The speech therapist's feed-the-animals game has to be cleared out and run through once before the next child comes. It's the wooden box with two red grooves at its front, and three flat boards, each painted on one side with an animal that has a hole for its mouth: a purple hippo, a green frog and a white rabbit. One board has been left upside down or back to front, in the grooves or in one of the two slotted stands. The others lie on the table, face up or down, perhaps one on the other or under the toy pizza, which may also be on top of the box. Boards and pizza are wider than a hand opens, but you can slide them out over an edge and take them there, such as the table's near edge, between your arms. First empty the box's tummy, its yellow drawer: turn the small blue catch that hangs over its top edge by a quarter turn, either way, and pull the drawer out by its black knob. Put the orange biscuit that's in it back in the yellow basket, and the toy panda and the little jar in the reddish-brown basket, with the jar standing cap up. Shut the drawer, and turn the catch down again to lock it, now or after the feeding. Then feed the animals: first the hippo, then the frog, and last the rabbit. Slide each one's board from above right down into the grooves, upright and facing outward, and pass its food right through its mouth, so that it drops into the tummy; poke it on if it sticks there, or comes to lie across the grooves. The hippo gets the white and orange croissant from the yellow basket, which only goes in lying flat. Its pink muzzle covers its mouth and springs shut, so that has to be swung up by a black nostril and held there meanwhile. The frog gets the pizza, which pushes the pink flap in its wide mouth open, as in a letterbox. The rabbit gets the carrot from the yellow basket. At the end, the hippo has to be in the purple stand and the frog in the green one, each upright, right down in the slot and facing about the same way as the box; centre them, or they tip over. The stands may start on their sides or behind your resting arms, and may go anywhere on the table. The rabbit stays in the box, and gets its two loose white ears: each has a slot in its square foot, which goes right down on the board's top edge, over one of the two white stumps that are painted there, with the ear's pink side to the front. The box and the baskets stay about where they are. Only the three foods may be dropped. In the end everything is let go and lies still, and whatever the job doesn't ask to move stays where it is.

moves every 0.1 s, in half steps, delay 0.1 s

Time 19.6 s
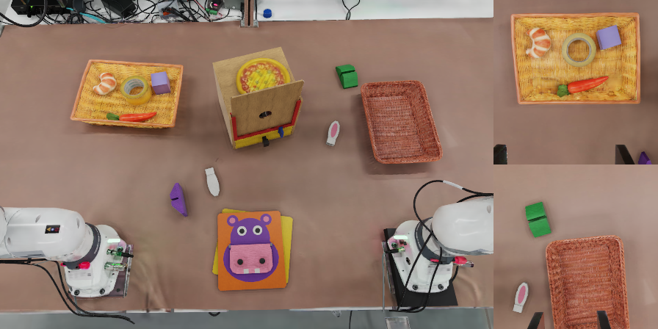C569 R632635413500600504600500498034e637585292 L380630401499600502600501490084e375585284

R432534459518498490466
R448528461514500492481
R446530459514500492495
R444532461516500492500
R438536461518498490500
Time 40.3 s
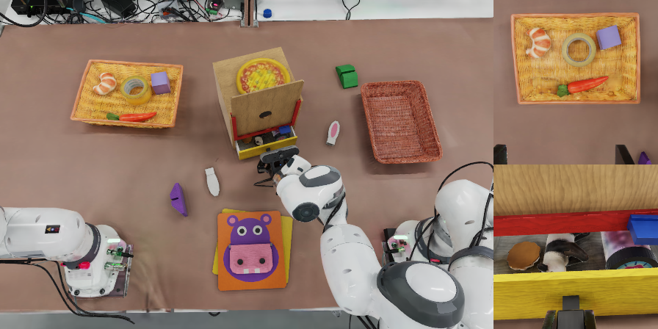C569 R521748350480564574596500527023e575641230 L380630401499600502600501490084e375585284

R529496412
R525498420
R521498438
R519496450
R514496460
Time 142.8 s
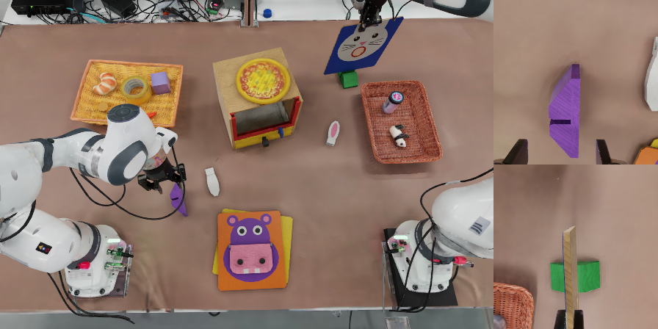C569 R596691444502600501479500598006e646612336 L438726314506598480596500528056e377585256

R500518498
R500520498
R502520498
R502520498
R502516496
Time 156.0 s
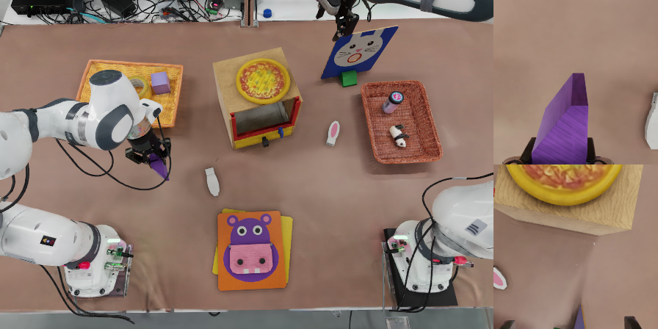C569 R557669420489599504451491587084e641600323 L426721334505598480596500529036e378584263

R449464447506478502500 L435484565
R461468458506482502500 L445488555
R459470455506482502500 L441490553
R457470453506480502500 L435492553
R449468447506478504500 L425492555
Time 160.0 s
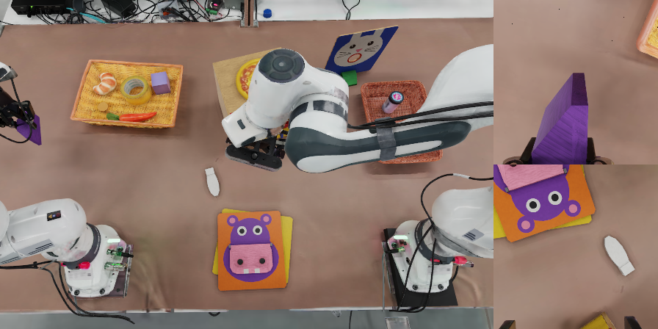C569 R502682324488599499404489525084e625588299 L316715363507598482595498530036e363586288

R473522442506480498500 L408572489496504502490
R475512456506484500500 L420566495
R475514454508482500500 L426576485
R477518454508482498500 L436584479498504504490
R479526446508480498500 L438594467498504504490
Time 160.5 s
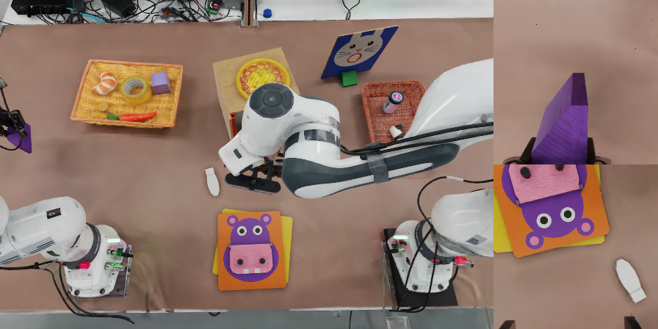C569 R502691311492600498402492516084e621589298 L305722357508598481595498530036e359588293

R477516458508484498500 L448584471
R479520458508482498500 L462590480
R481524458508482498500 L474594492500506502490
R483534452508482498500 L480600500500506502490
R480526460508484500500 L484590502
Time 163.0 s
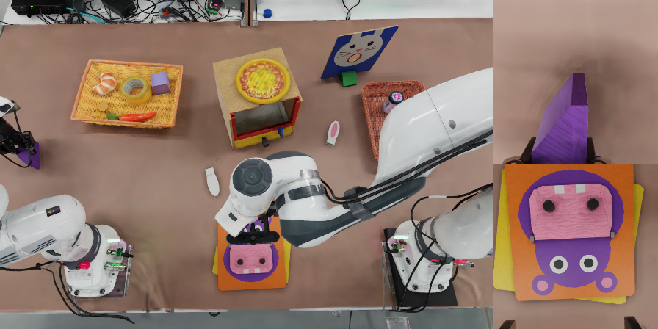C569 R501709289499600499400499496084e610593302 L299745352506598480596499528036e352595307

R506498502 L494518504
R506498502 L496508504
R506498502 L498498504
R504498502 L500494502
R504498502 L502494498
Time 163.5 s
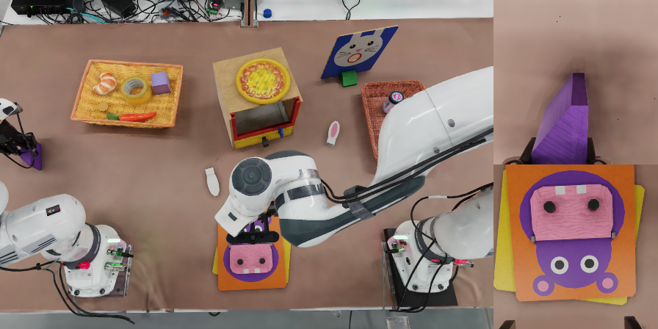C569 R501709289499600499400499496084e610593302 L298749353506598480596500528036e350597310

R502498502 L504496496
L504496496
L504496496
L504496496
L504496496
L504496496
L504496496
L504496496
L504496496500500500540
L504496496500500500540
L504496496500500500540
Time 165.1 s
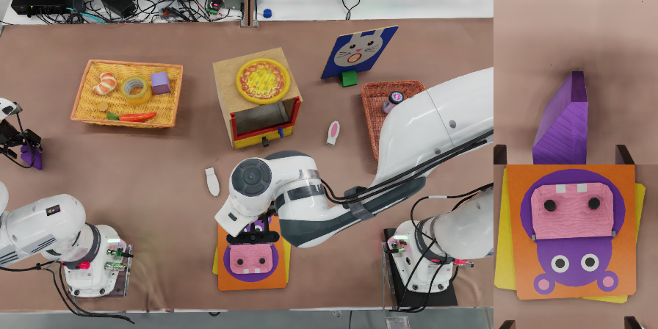C569 R501709289500600500400500496084e610593302 L298749353506598480596499528084e350597310

hold
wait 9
L512500504
L526498508
L536494510
L542490511
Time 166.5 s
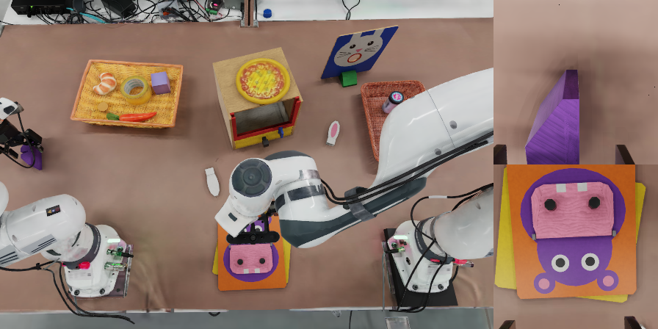C569 R501709289500600500400500496084e610593302 L300749354506598480596499527084e351596309

L540484508
L538478508
L534478506
L534480506
L536484506
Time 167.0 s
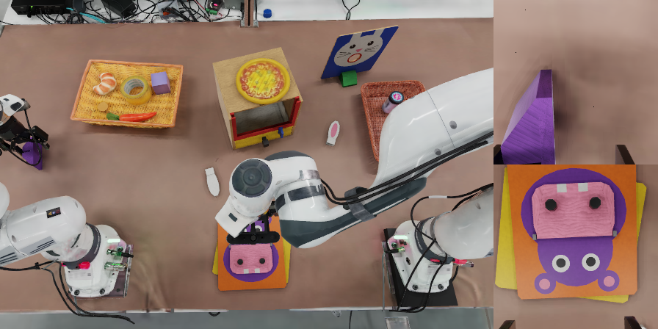C569 R502709289500600500400500496084e610593302 L306746355507598480596499526084e354595308

L538488506
L538490508
L538492508
L528494506
L518494502
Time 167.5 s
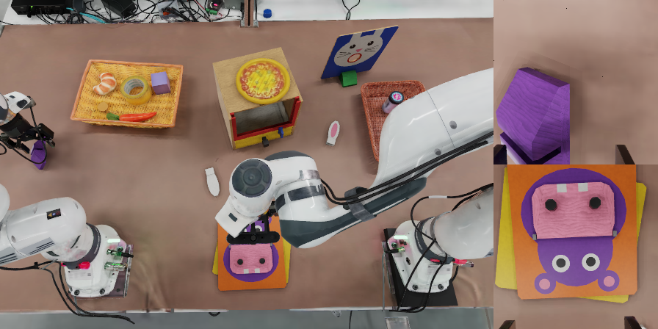C569 R502709289500600500400500496084e610593302 L312745357507598480596499527084e356593306

L506464500
L500434498
L496406498
L490388498
L486382498502496504500
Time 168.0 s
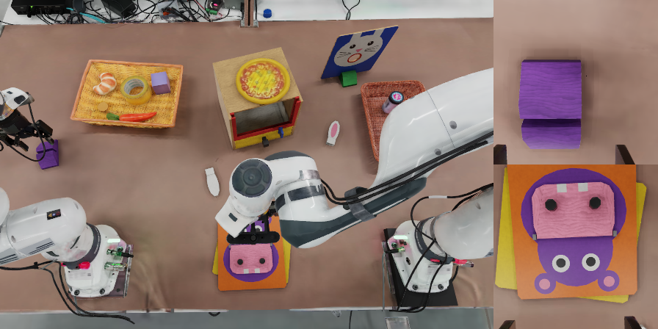C569 R502709289500600500400500496084e610593302 L313736357508598480596498527084e358590300

L484384498502496506500
L486418500500496506500
L486452502498496506500
L486480502498498506500
L486498504496498506500
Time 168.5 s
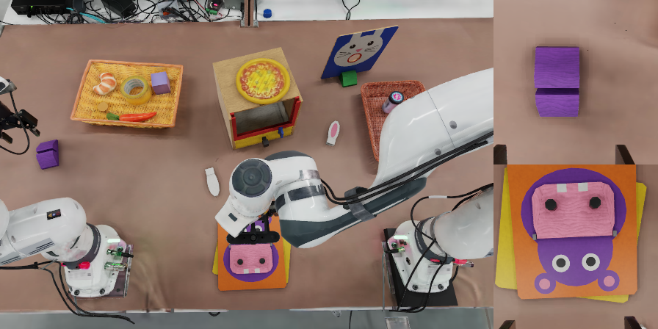C569 R502709289500600500400500496084e610593302 L313721356508598482596497527084e362586289

L486502504496498506500
L486502504496498506500
L488502506
L490502506
L492502508
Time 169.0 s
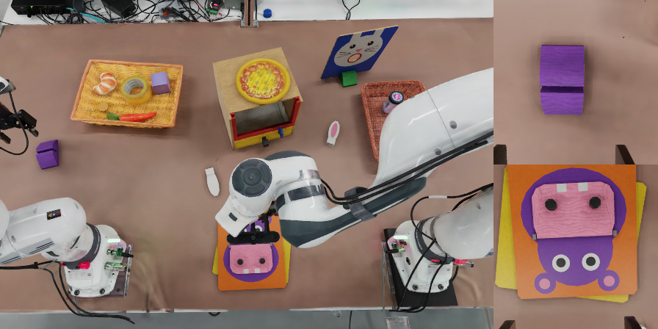C569 R502709289500600500400500496084e610593302 L312721356506598481596499528084e362586289

L494502508
L496504506
L498504502
hold
hold
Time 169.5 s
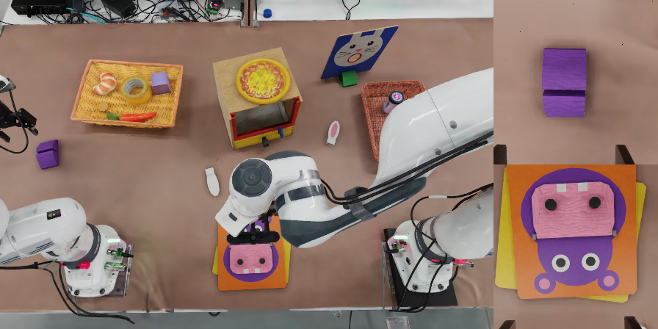C569 R502709289500600500400500496084e610593302 L311722357506598480596500528084e362587290

hold
hold
hold
hold
hold
hold
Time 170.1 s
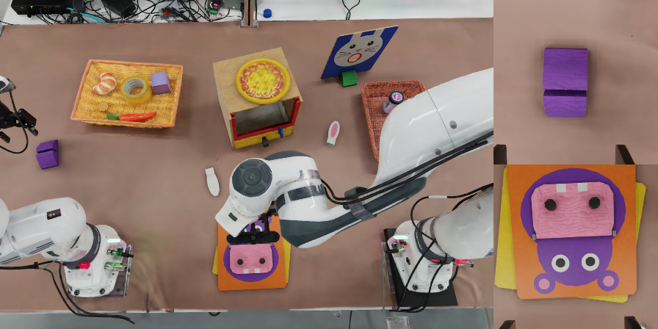C569 R502709289500600500400500496084e610593301 L311722357506598480596500528084e362587290

R500518512510500500500 L524482512500506502460
R498536524522500500500 L546468523500512506460
R496554536532498500500 L568452533500518510461
R494548532530498500500 L562454527500516508475
R492550532530498502500 L568448527500516510489
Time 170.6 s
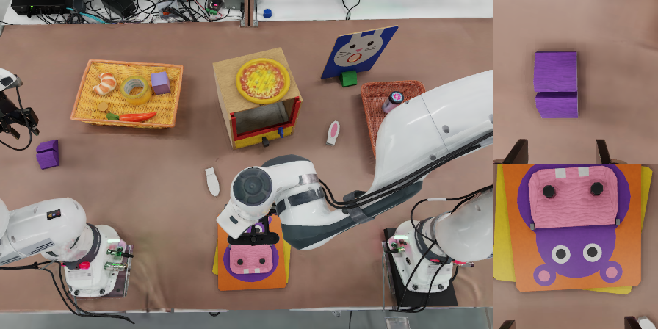C569 R502715292500600510400500497084e608594301 L317718361501597478598504521044e364586289

R490552538534498502500 L568448523500518510500
R487560544538496502500 L574446527500520512500
R488552532528496500500 L562456521502516508500
R488558528526496500500 L566456521502516508500
R486562534530498500500 L568456519502518510500
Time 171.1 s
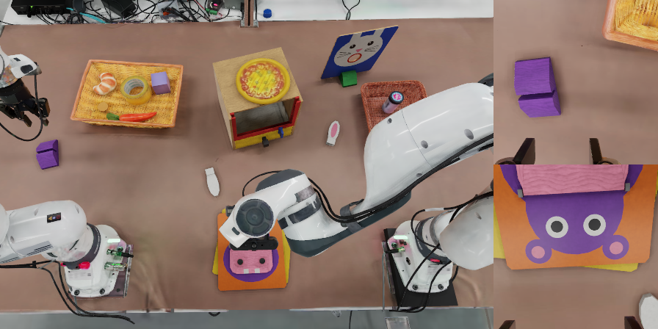C569 R502722298499596528400500497084e602596299 L329711367492597477599510510045e368585285

R487568544536498500500 L578452521500520512500
R490560534528498498500 L564460517502516508500
R488562534530498498500 L570458517502518508500
R484562540534498498500 L570460517502518510500
R479568548540498500500 L580456519502522512500
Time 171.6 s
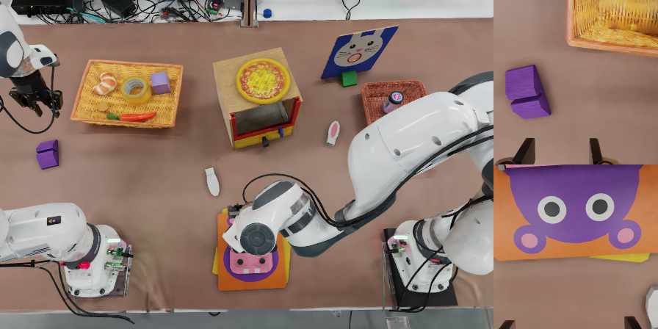C569 R503731303498590543400499496084e596600300 L341705371483596477599517498045e371584282

R478558538532498498500 L566464515502516510500
R476564532526498498500 L572464515502518510500
R476568532524498500500 L572466513502520510500
R476574536526498500500 L582464515502522510500
R478564530522498500500 L568470511502518508500
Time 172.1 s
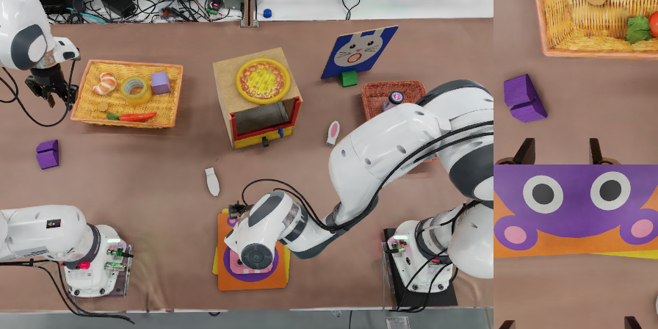C569 R502741308498583556400499496084e588606302 L354699375474594480596524486045e374584281

R478564522518498500500 L572472509502518510500
R476562518516498500500 L576474507502520510500
R478564518516498500500 L586474507504522512500
R480554518514496500500 L570478505504518510500
R480546516512496500500 L574480501504520510500
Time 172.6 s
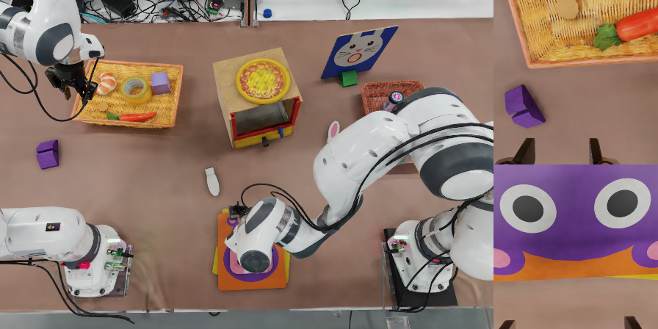C569 R502750309498581559400500497084e582612303 L367696378466592483592530476045e376584281

R482538516512496500500 L578482499504520510500
R482532516512496502500e470530492 L588484499504524510500
R482526514512496502500 L572486499504518508500
R482524512512496502500 L574488495504520510500
R480524510510496502500 L578490493504520510500
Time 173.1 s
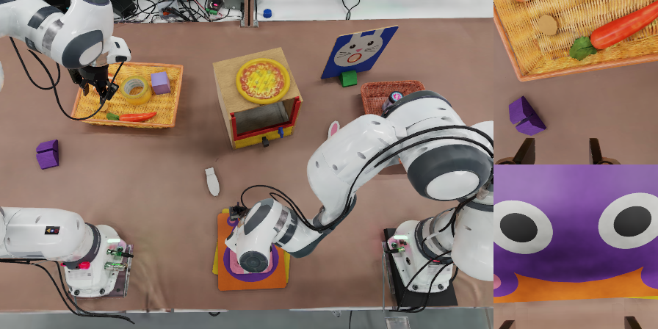C569 R502754310499580560400500497084e580616304 L382693378457590491586537464045e379584280

R482524512510496502500 L588492493504524512500
R482524512510496500500 L574494493502518508500
R482526514510496500500 L576498491504520508500
R482528512510494502500 L580500489504520508500
R482528512510494502500 L590502487504522510500
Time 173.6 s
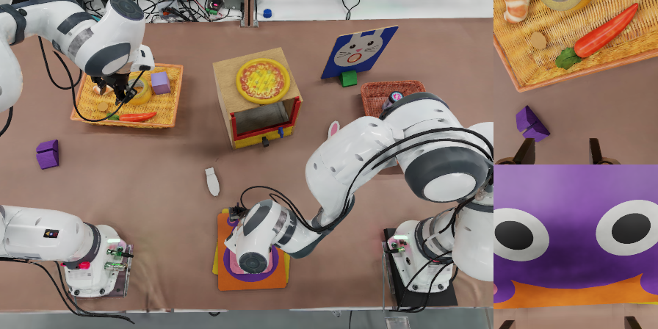C569 R502756310499580560400500498084e579616303 L396691377450587499578544455045e381584279

R484526512510494502500 L574504489502518508500
R484524512510496500500 L578506485502518508500
R482520512510496502500 L580510485504520508500
R482518512510496502500 L590510481504522510500
R484518512510494502500 L576510483502518508500
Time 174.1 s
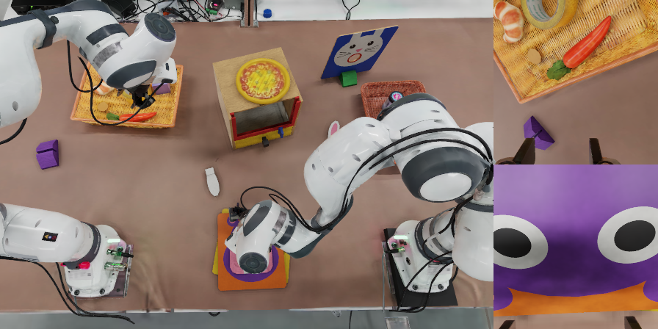C569 R502757310499580560400500498084e578617303 L408690374446584508569550448045e383584278

R484518512510494500500 L578510477504520508500
R488516508508496500500 L580512475504520508500
R490512506506498500500 L588512469506522508500
R494506504 L572512475504518508500
R498506502 L576512471504518508500
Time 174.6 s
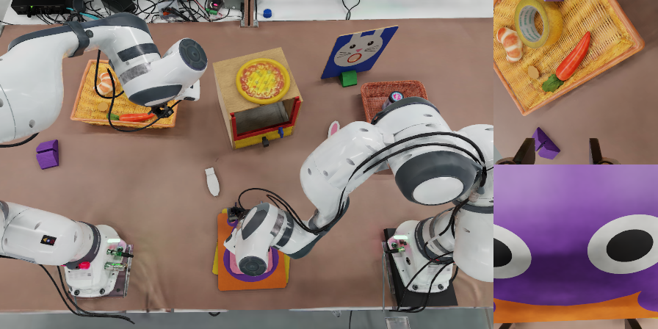C569 R499758311497577563400500495084e576619303 L424691368442579520558557442045e386585279

R502506502 L578514467504520508500
R504506500 L584516463504520508500
R504506500 L572516467502518506500
R504506500 L564516469502516506500
R504506500 L554514473502514504500
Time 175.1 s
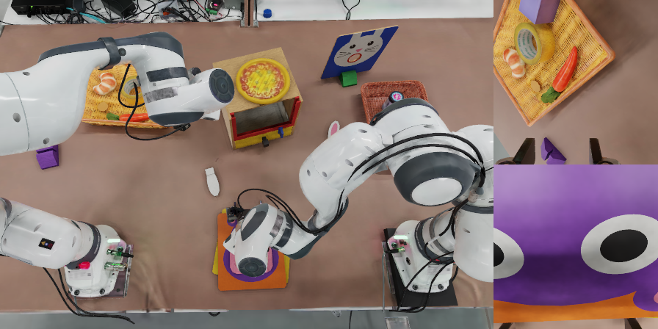C569 R499758311497577564400500495084e576620302 L436691362441575530548562438045e389585280

R504506500 L548514475502512504500
R504506500 L542514477502510504500
R504506500 L538514478500508504500
R504506500 L532514480500508502500
R504506500 L530514484500508502500
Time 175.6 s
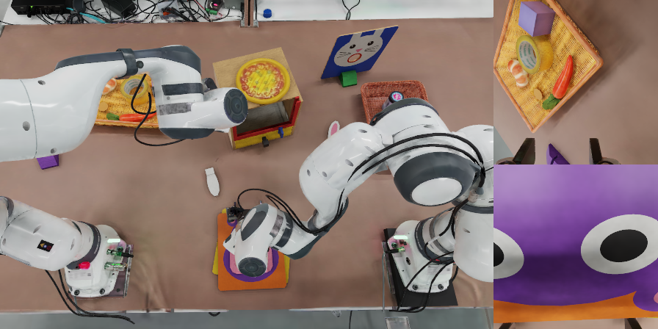C569 R499758311497577564400500495084e576620302 L442692359442573536543565437045e391586281

R504506500 L528514484500506502500
R504506500 L528514484500506502500
R504506500 L528514482498506502500
R504506500 L524514486
R504506500 L518512488
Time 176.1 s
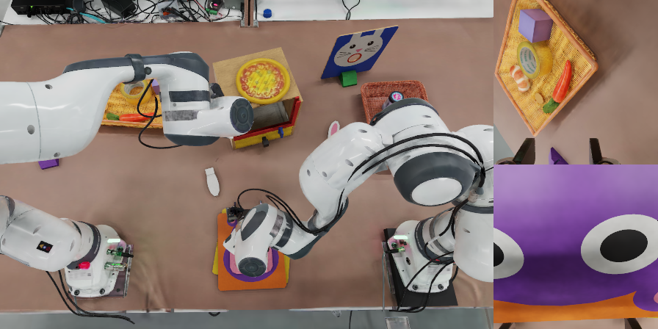C569 R499758311497577564400500495084e576620302 L445692357442572539540566437045e391586282

R504506500 L514512492
R504506500 L512512492
R504506500 L510512492
R504506500 L510512492
R504506500 L510512494
R504506500 L506508496
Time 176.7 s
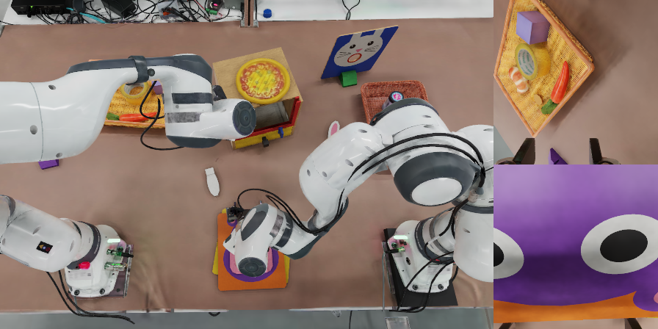C569 R499758311497577564400500495084e576620302 L446693356442572539540566436045e392586283

R504506500 L504504500
R504506500
R504506500 L498498504
R504506500 L498498502
R504506500
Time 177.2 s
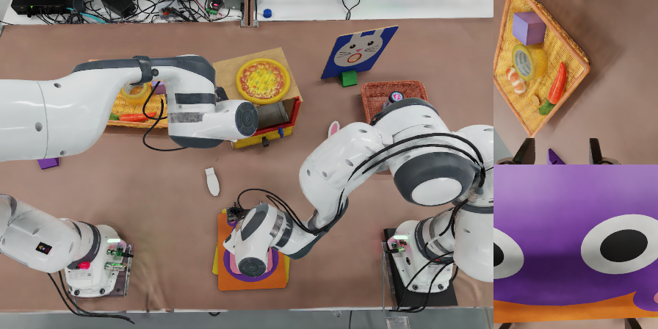C569 R499758311497577564400500495084e576620302 L447694356442572538540565436045e393587284

R504506500
R504506500
R504496500
R504484500
R504486500
R504486500
R504492496
R504498492
R504498486
R504498482
R504498476
R506498470
R506498466
R506498462
R508498460
R509498458
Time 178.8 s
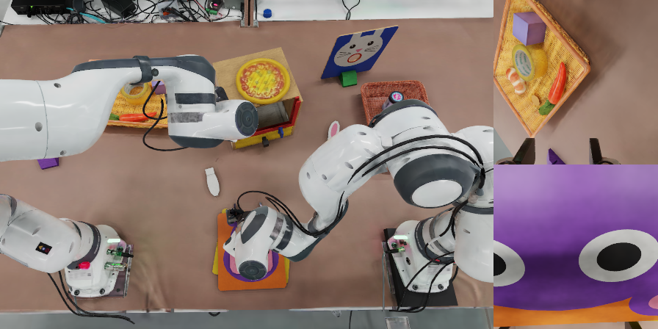C569 R499758309496577564400499495084e575620301 L447694356442572538539565436045e393587284

R511500456
R511500452
R511500448496500496500
R513500446496500494500
R515502444496500494500
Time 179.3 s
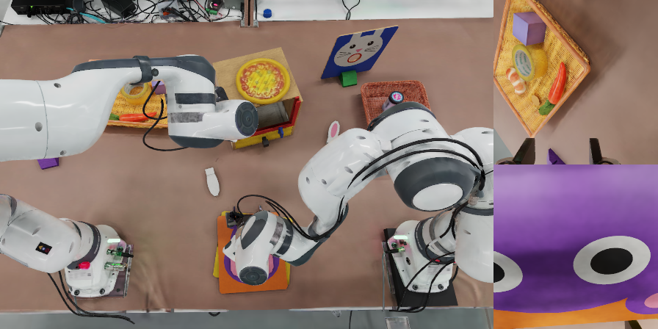C569 R498757306495576565400497495084e575620300 L447694356442572538539565436045e393587284

R515502444494500494500
R517504440494502494500
R517506438492502494500
R519506434492502494500
R519506432492504494500
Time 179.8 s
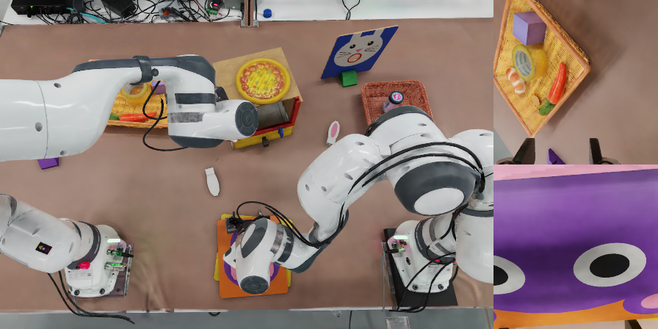C569 R498757302494575566400497493084e574620298 L447694356442572538539565436045e393587284

R521506430492504494500
R521508426492506494500
R521508422492506494500
R521510418490508494500
R521512416490508494500
